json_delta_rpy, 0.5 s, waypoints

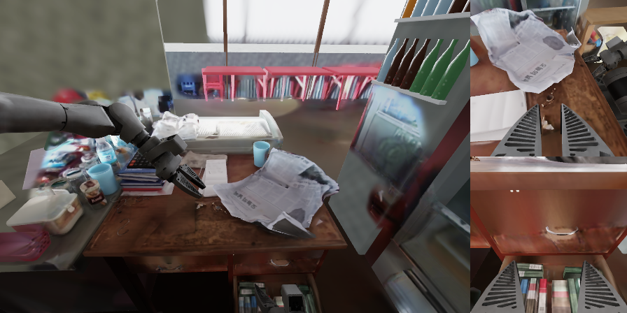R 328 -117 -135, 78 1 -62, 1 -100 0, 119. L 544 140 89, -7 -64 -76, -99 11 0, 38. Base. Camera 43 25 551, 84 -1 -54, -1 -100 1

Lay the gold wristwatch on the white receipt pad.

{"right": {"rotation": {"roll": 0.1, "pitch": 0.1, "yaw": 0.0}}, "left": {"position": {"x": -12.4, "y": -61.8, "z": -69.6}, "rotation": {"roll": -0.2, "pitch": -0.1, "yaw": -0.7}, "grip": 0.33}, "base": {"forward": 0.0, "left": 0.1, "turn_left": 0.0}}
